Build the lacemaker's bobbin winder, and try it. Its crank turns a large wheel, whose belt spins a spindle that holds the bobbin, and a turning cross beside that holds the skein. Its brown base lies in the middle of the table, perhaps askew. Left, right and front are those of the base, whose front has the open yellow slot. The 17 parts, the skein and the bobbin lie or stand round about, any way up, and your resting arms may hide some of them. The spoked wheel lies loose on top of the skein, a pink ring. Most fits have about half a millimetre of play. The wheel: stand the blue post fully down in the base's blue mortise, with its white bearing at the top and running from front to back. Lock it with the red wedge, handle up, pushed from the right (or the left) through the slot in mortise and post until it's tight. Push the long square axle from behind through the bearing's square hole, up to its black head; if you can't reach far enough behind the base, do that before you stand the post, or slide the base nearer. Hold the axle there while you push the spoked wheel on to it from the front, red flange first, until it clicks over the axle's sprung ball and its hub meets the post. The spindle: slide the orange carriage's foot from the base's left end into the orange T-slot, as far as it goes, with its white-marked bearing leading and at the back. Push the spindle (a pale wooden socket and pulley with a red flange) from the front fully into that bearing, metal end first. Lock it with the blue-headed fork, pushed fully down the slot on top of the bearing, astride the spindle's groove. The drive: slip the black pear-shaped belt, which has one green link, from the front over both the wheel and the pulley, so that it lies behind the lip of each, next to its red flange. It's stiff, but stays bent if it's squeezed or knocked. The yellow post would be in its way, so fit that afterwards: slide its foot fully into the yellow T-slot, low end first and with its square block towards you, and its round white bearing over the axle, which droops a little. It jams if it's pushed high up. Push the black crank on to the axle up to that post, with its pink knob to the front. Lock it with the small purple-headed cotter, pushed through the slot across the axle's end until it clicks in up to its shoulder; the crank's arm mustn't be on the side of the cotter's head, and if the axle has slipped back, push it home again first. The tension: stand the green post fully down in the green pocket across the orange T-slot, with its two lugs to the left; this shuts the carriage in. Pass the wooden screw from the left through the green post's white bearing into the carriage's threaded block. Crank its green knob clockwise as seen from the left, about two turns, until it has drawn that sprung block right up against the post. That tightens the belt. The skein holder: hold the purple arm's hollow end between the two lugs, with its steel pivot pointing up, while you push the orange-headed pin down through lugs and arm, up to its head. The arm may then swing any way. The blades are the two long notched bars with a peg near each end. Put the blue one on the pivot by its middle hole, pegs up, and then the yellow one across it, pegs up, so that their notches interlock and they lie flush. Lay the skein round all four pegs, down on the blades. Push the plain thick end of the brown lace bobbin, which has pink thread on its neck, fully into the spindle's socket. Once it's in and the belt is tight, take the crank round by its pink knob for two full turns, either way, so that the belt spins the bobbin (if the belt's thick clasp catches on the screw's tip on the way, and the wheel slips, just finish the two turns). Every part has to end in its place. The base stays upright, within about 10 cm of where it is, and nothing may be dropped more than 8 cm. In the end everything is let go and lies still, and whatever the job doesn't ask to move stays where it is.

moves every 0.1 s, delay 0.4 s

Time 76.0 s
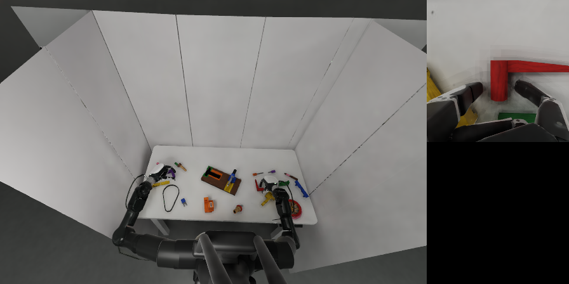C550 R593794392474596487488510599035e612767306 L441759400571570506513479597028e396742304

R500501500500500500485
R500501500500500500485
R500501500500500500485
hold
hold
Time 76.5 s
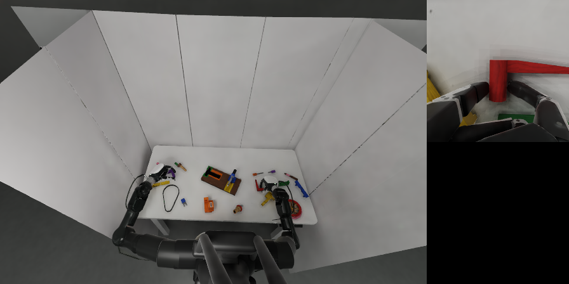C550 R593795393474596487488510599019e612767306 L441759400571570506513479597028e396742304

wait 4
R501495500
R502490500
R502481501
R501475501501500499490
R500471501505498496490
R498471500508496493490
R496478496512491486490
R492485493516487481490
R488491488518484478490
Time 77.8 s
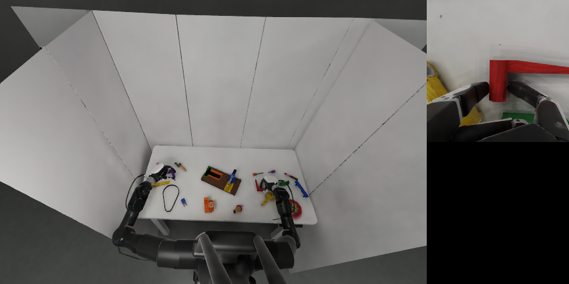C550 R593791391475596486487511598019e613766307 L441759400571570505513479597028e396742304

R487495485518483476490
R486497483518483476490
R486498483517483477490e504505469
R486499482516483477490
R487500483517484477490
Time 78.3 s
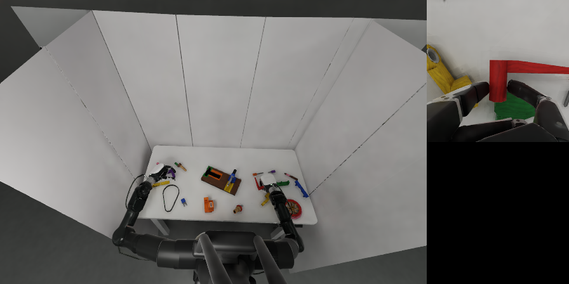C550 R591783390508599508471494595019e616766301 L441759400571570505513479597028e396742304

R488501483517484477490
R489504482515484477490
R490503483515484477490
R490502484516484477490
R493505485515486479490
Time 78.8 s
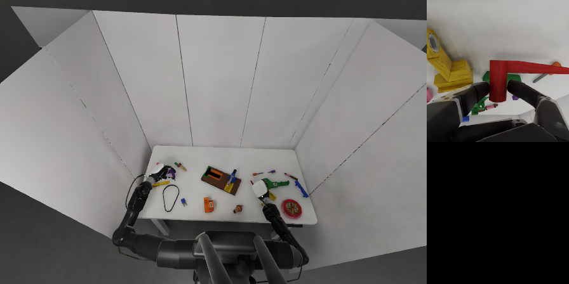C550 R586779385543578546441486580019e618767288 L441759400571570505513479597028e396742304

R494508487513488481490
R496514491508492488490
R497518495504495494490
R500514498503498497490
R501510500
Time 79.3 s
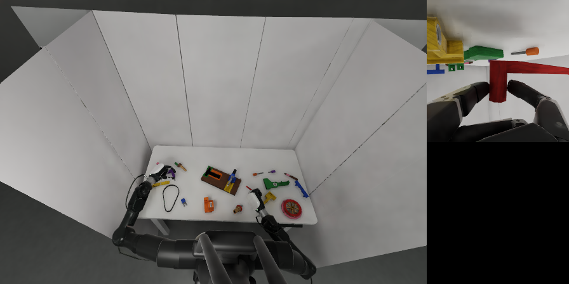C550 R581778379552538576418496558019e621765277 L441759400571570505513479597028e396742304

R500503501
hold
R500496501
R500496501
R500496501
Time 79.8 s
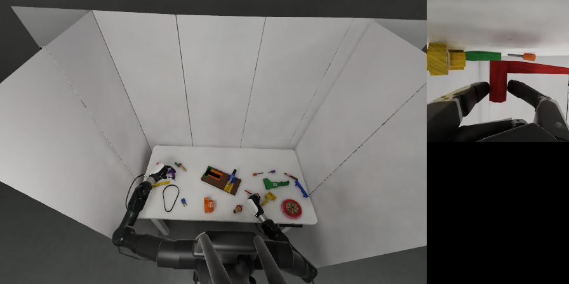C550 R580786377551528581415502552019e621765274 L441759400571570505513479597028e396742304

R500497501
R500497501
R500498501
hold
R500501500
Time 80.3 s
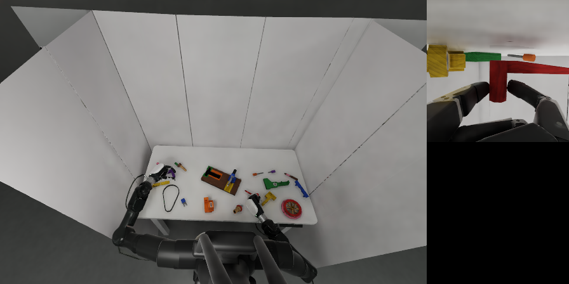C550 R580786377551528582415502552019e621765274 L441759400571570505513479597028e396742304

R500504500
R499507500
R499508501
R499509501499499500490
R499508501
R500507501e492505495
R500504501e493505495
R501503500
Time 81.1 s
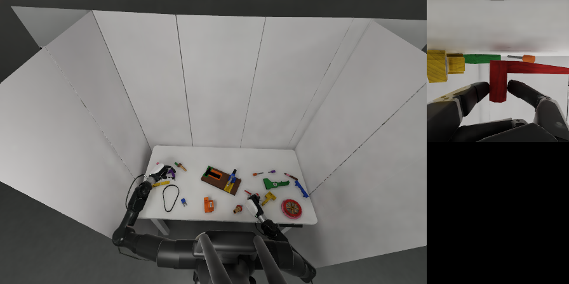C550 R580787377550527582415501552019e620766274 L441759400571570505513479597028e396742304

R502503499
R501502499
hold
hold
R500501500500500499519
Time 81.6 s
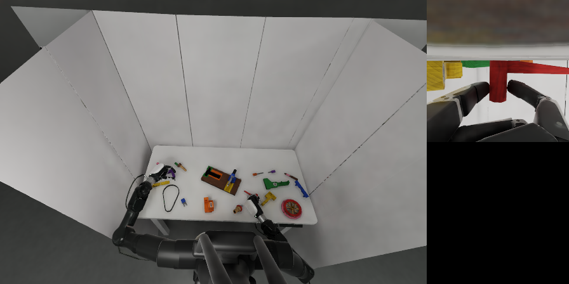C550 R580789378549527583414501551019e618767274 L441759400571570505513479597029e396742304

R500501500500500500519
R500501500500500500513
R500501500500500500505
hold
hold
hold
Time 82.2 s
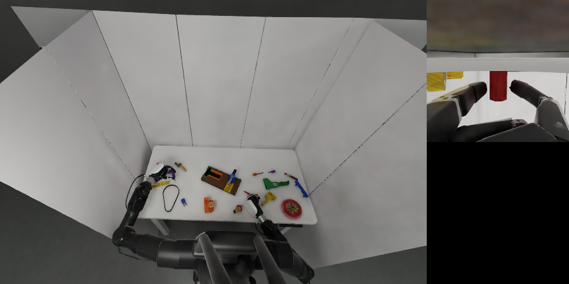C550 R580789377550527582414502551027e618767273 L441759400571570505513479597029e396742304

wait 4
R501496499
R502493498
R501486496
R500479495
R499476487
R499477480
R500487475
R501494477
